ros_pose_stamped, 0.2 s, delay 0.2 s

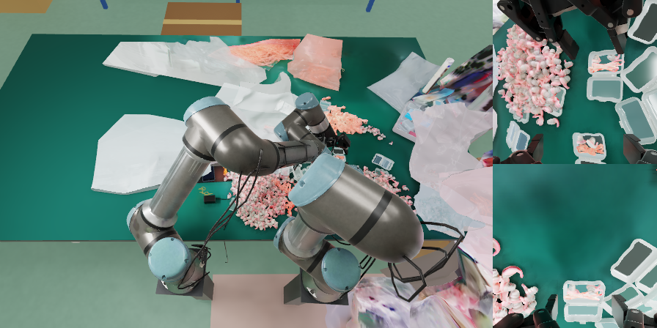R 378 -310 40, 41 -10 -91, 23 97 0, 63. L 489 -331 65, -21 -57 -80, 13 79 -60, 87. Camera -154 31 1078, 49 1 -87, 5 -100 2
right_pose: {position: {x: 0.3785, y: -0.3100, z: 0.0403}, orientation: {x: 0.114, y: 0.969, z: -0.027, w: 0.216}}
right_gripper: {position: 0.0632}
left_pose: {position: {x: 0.4892, y: -0.3307, z: 0.0646}, orientation: {x: -0.097, y: -0.943, z: 0.309, w: 0.081}}
left_gripper: {position: 0.0873}

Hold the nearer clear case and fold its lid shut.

right_pose: {position: {x: 0.3788, y: -0.3103, z: 0.0246}, orientation: {x: 0.114, y: 0.969, z: -0.027, w: 0.216}}
right_gripper: {position: 0.0635}
left_pose: {position: {x: 0.4745, y: -0.3285, z: 0.0519}, orientation: {x: -0.105, y: -0.945, z: 0.302, w: 0.072}}
left_gripper: {position: 0.0349}
